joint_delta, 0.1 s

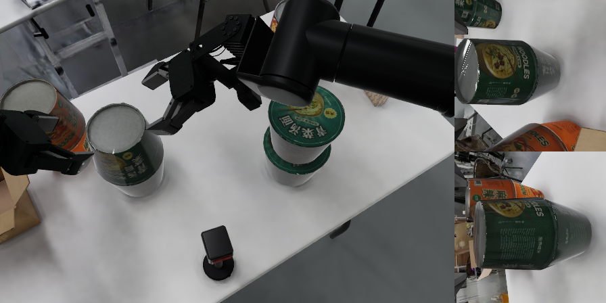R joints -75 -21 78 -61 129 -26 -35, 618 40 241, 25 77 -58, -95 30 0, 88. L joints -88 39 -94 -66 -130 -28 52, 614 174 242, 20 -58 -79, 94 33 0, 88. Camera 234 87 781, 41 -21 -89, -46 -89 0

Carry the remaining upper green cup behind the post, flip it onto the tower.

R509517502535510526486501 L508493498509499510496501
